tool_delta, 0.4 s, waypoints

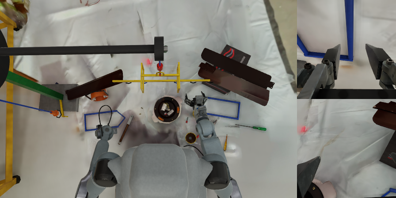R 216 1341 300, -9 56 82, 99 0 11, 101. L -490 1533 59, -47 88 10, 8 15 -98, 37. Camera 1591, -6 98 19, 100 6 0

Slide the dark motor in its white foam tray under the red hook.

R438431484514458491500 L496501507496499498499
